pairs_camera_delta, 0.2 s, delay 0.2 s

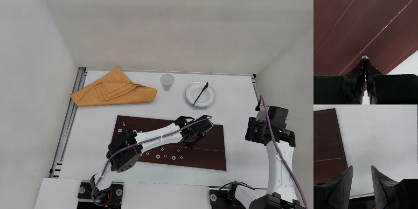R 426 144 878, 10 1 99, 98 19 -10, 31. L 164 189 959, 34 26 91, 61 67 -42, 3. Camera 995, 0 -51 -86

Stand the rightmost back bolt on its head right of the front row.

R: position x=+0 y=+0 z=+0 grip=+1 | L: position x=+31 y=+25 z=-3 rotation rx=+0.1 ry=+0.4 rz=+2.5 grip=-3
